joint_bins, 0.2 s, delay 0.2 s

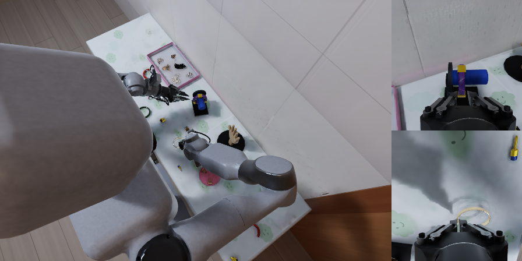R joints -164 -85 78 98 -92 16 -21, 272 178 28, 7 50 -87, -99 14 0, 3. L joints 105 -29 -37 -111 -48 10 8, 401 334 128, 72 -33 -61, -42 -91 0, 19. Camera 107 -174 1105, 21 31 -93, 83 -56 0

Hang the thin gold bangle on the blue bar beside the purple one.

130 129 129 131 129 129 127 0 128 128 128 128 128 128 128 53
